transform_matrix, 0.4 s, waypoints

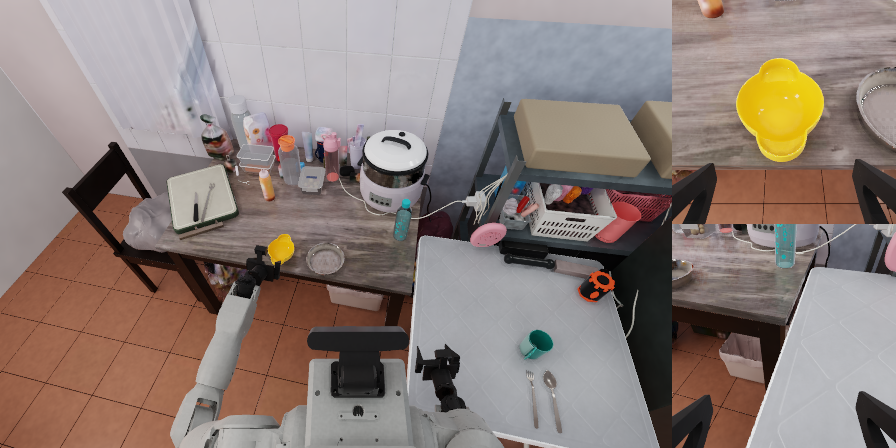R 323 -263 155, 95 6 -31, 6 -100 1, 89. L 678 323 146, 84 -18 -51, -22 -98 -1, 85. Camera -96 19 1324, 63 3 -77, 1 -100 -3
right matrix: 0.312 0.060 0.948 0.323 0.024 -0.998 0.055 -0.263 0.950 0.005 -0.313 0.155; gripper: 0.089
left matrix: 0.494 -0.215 0.842 0.678 -0.114 -0.977 -0.183 0.323 0.862 -0.005 -0.507 0.146; gripper: 0.085

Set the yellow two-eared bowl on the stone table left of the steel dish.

done
